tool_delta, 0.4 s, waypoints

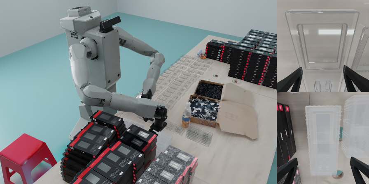R 122 1155 1188, -9 99 7, 58 0 81, 89. L 79 1296 1517, 8 100 -5, 56 -1 83, 70. Camera 1326, 0 56 83, 100 0 0

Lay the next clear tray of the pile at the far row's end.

R499501500500501500501 L494501511501499500501
